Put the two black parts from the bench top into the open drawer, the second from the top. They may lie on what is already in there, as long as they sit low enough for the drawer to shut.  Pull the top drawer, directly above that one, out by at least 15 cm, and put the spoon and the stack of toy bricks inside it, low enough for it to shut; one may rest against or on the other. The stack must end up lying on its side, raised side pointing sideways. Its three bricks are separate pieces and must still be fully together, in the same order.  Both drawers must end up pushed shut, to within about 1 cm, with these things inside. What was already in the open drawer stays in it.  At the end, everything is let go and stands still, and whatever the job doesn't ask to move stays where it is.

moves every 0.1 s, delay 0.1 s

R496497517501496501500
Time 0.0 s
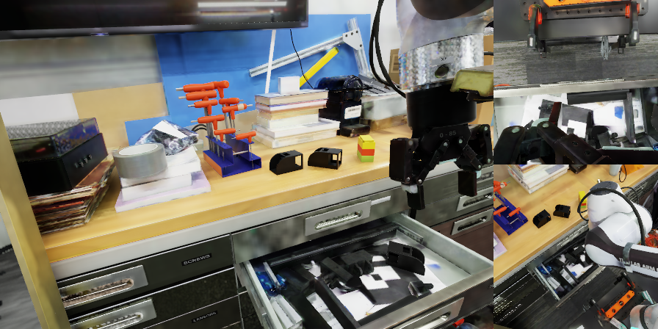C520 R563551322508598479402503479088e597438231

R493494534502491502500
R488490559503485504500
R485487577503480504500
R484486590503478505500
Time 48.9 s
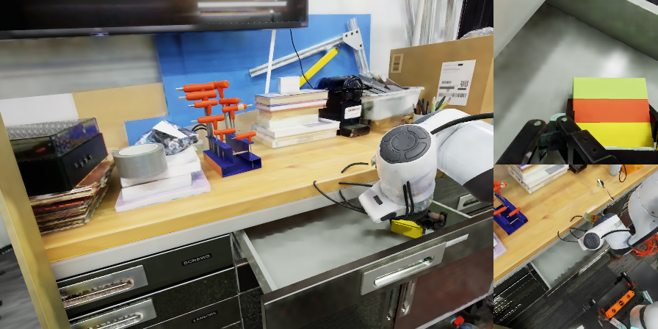C520 R592599376542579545574499433064e596450295

R492503506
R492503505
R493503504
R495503502
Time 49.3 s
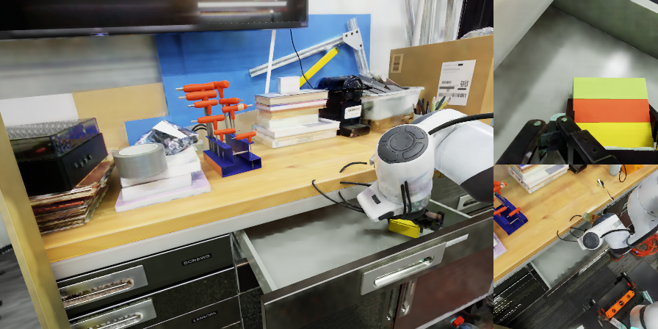C520 R591599377542578546574500433064e596450296

R497503501
R498502500
hold
hold
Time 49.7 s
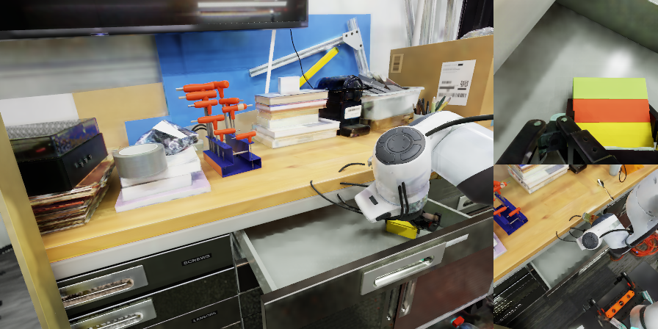C520 R590600377541579546574500433064e596451297

hold
hold
R500499500500500500514
R500499500500500500514
R500499500500500500514
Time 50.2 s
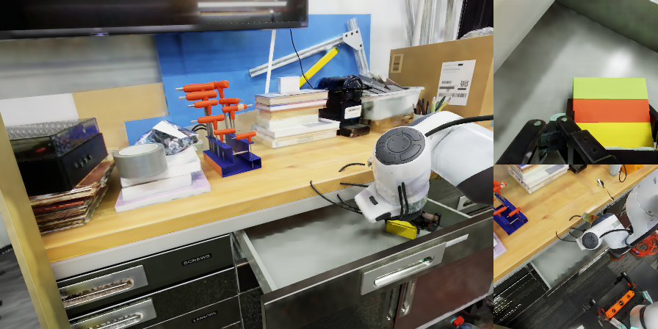C520 R590600378541579546574500433067e596451297

R500499499500500500508
hold
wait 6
R500483499
R500467499
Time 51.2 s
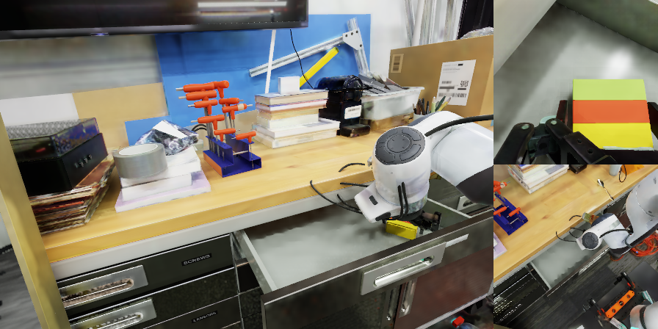C520 R590600378541579546574500433078e595450296

R501443498500503502500
R504425495500507504500
R509420491501515509500
R515423487503522513500
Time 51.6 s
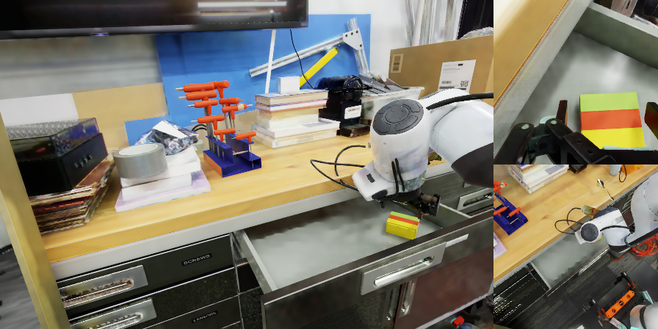C520 R589586380540580544570504428078e593445287

R519432484504528517505
R521439483504531519505
R521445486504533520506
R521449489504533521500
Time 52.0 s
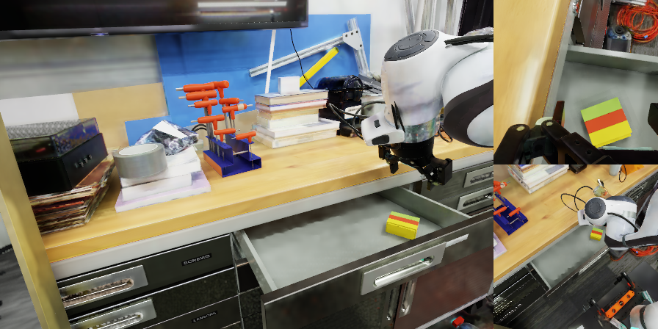C520 R592566378537585537543519412083e590438268

R522455494503534520500
R522461498501535518500
R520468506500536517500
R518472515499537517500
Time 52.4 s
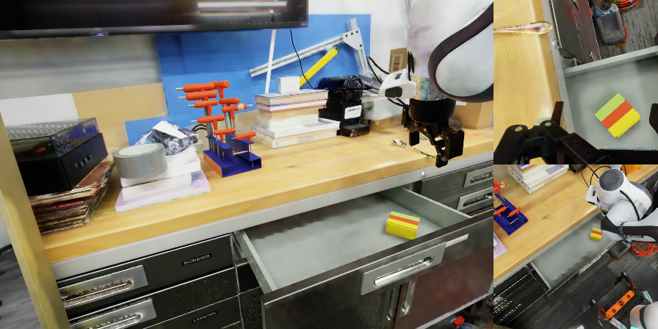C520 R599551378531590530503530405085e588436257

R517479524499539517500
R517485531498540517500
R517494539496541516500
R519500545495541516500
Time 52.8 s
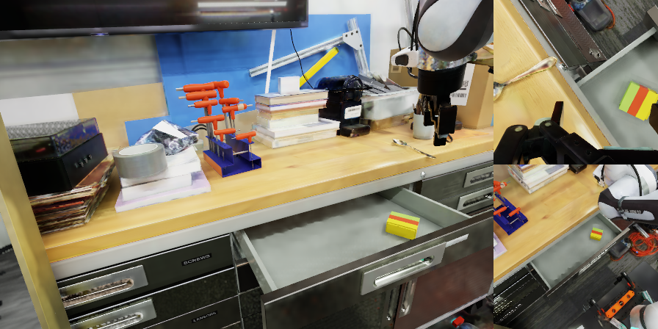C520 R604542384525594522462531413085e590437260

R520505552494541516500
R521508556494542516500
R521510559494542516500
R521510561494542516500
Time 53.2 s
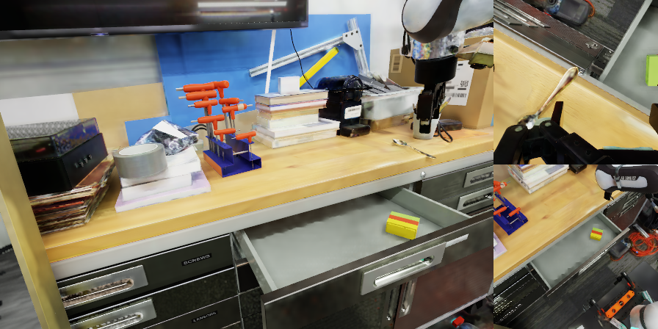C520 R610540396518598512426522437085e594440274

R519510558494539515500
R518509556494537515500
R515508548494531513500
R513507542494527511500
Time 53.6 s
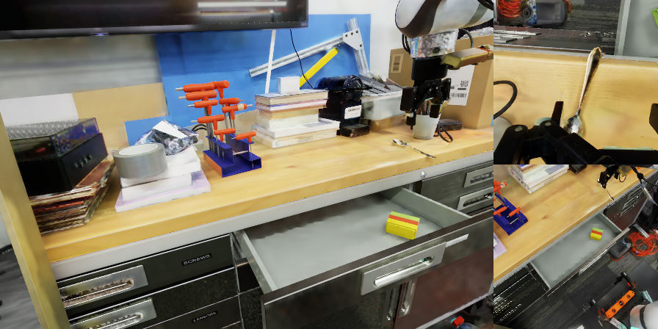C520 R616541411508600505405509471085e600447290

R508507529495517508500
R504506518496510506500
R501505509496505504500
R500504503497502504500
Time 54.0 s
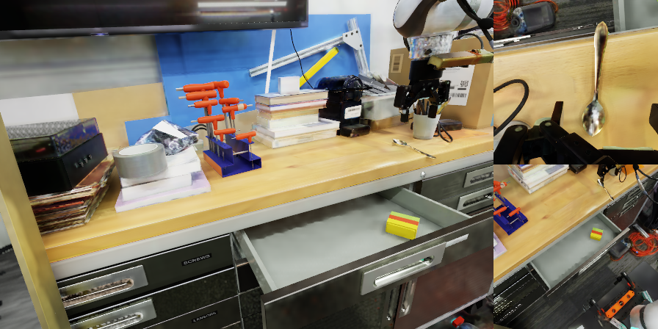C520 R619542419503600503401503488085e602454299

R499503501497501503500
R499504500497501503500
R500504500497501502500
R501504501
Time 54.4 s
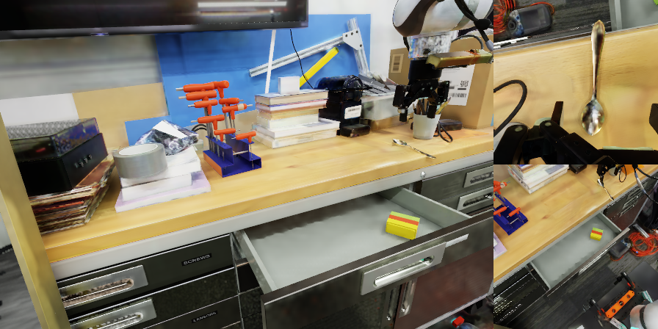C520 R618542420501600501401501489085e603455301

R501503501
hold
hold
hold
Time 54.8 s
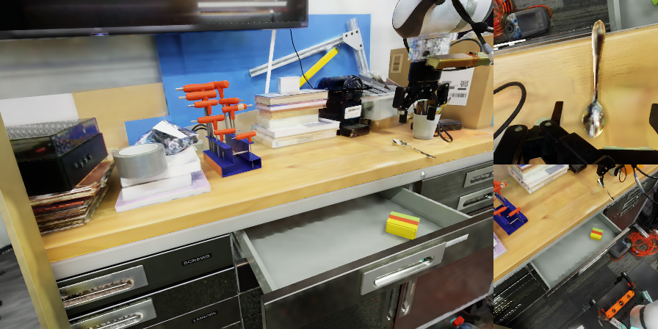C520 R619543420500600499401500490085e603456302

hold
hold
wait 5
R499514501500498500460
R499529505500497500460
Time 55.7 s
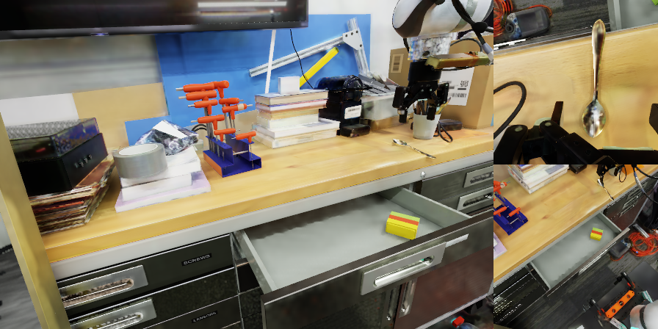C520 R619543420500600499401500490084e603457303

R499545505501497500460
R500556507501497500464
R501553506502497500474
R502545506502498499484
